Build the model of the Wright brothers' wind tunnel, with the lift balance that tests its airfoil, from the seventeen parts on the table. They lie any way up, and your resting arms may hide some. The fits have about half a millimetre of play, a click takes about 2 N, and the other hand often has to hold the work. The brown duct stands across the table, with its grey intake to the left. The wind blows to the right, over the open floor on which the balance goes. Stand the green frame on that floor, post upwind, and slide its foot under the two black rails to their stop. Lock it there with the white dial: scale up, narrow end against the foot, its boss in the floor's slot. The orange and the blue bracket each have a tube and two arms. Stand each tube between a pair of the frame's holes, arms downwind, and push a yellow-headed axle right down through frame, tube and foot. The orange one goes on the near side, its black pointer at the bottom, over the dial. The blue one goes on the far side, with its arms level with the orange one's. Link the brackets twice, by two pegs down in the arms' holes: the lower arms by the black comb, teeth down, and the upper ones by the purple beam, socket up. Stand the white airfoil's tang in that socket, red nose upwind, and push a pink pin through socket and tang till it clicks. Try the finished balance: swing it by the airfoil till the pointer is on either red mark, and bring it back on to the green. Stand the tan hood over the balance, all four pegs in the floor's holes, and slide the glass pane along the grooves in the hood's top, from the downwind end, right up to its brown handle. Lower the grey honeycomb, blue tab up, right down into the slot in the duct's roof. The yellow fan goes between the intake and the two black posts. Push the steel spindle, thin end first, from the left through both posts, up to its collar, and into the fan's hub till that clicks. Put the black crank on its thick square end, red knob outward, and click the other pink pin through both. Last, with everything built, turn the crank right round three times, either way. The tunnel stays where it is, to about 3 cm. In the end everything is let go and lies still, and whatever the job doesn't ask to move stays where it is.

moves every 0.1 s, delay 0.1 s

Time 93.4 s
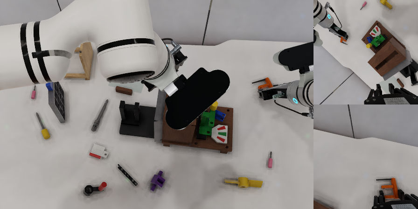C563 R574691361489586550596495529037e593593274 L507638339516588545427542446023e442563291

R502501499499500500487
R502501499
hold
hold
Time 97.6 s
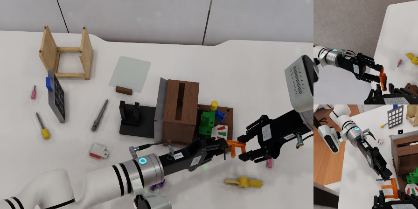C563 R544661309438578488509522597037e608584271 L535660310590521538487597478023e428607256

hold
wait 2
L505502503
L509504506500500499500
L508501504
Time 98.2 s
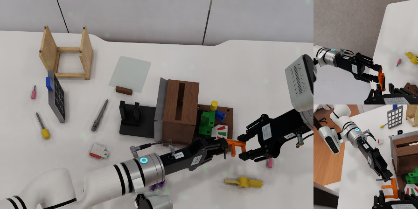C563 R544661309438578488509522597037e608584271 L536662311590521538486597478023e429608256

L508499503
L508500503
L507500503
L507499502
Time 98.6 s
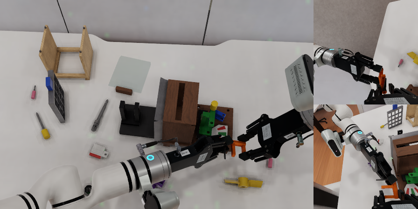C563 R544661309438578488509522597037e608584271 L539662312590521538487597478023e433609258

L507499503
L507500503
L504500502
L503499501
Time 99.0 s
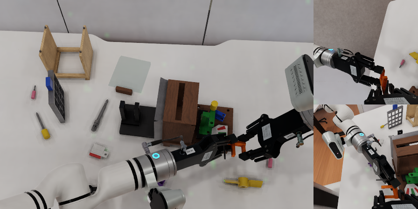C563 R544661309438578488509522597037e608584271 L541663313590521538487597478023e435609259

L501499501
hold
L501499501
L500499501500500499477
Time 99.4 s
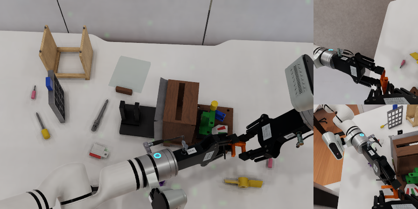C563 R544661309438578488509522597037e608584271 L542662313590520538487597478023e435609259

L499500500500500499477
L499500500500500500489
L499500500500500500490
L499500500500500500490
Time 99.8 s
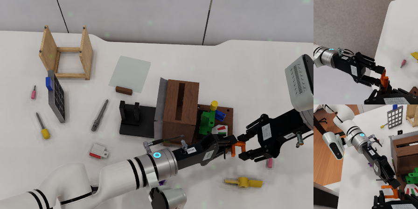C563 R544661309438578488509522597037e608584271 L542662314590520538488597478011e435609259

hold
R500500500500500500514
R500500500500500500510
R500500500500500500506
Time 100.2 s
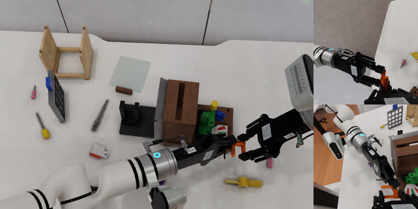C563 R544661309438578488509522597046e608584271 L541662314590520538488597478011e435609259

hold
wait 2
R508490501 L498488503501498496490
R516480503 L495476505503495493490
R514480500499505501500 L492469508504492491490
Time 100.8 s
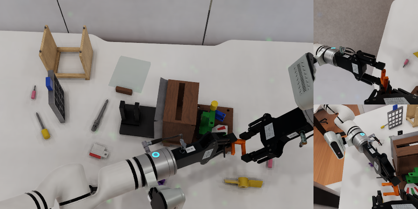C563 R547657310438578488508522597046e610583269 L541657315590514541493598481011e434610256

R508485494498510502500 L490469510503491490490
R507490490498509502500 L491472509502493490490
R505490491497510502500 L490472510503493490490
R502488491497512503500 L488471513504492490490
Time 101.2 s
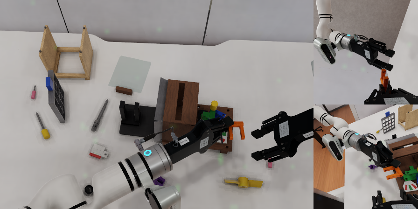C563 R548651307434575494521527594046e617580263 L536645319586499552509599487011e432612250

R501488491498511503500 L489472512503493490490
R501488492497512503500 L487473514503493490490
R499487493496513504500 L485472516504492489490
R499488494497511503500 L486476515504493490490
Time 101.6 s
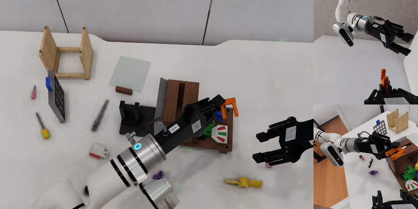C563 R548645304430571502536533587046e624579254 L530633325578484560524597495011e434614247

R497487495497511504478 L485478516503493490490
R495485497496512505478 L483478520504493490490
R496488498496511504487 L485481518504494491490
R494486500496512505500 L488493515504494491490
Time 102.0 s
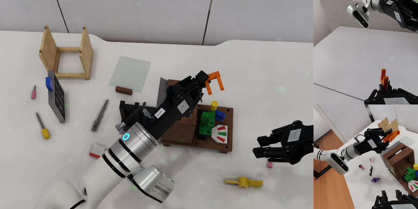C563 R545640303427568510548540578025e628578246 L522624333569470567537593503011e439615247

R491482502495515507500 L487504515504494490490
R490481505495516508500 L496503508502497494490e526500515
R490483507494515508500 L507494499e507498508
R489485509494515508500 L503495500
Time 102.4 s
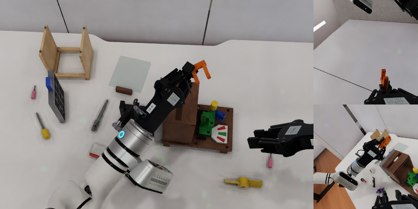C563 R541632305423561521559552562024e630577241 L518626336562462569545589508011e447616251

R488486511494515509500
R488488512494514510500
R488490514494514510500
R488491516494514510500
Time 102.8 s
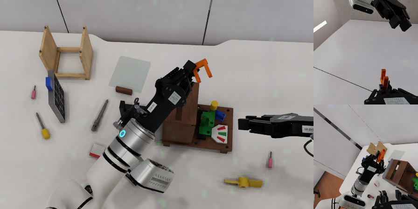C563 R536626311421552533562566542024e630578239 L518625337562462569544589509011e446616251

R488491517494513511500
R488492518494512512500
R488494519494512512500
R493497511497507507500
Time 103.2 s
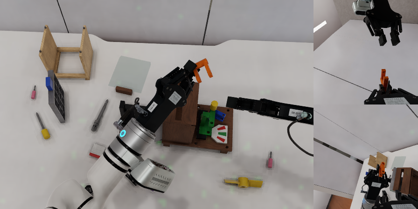C563 R531623318421543544556580523024e629581239 L518625337562462569544589509011e446616252

R494498510498505506500 Le499498506
R494499512496507508500 Le499497506
R494499512496507508500 L497498503
R496499507497504505500
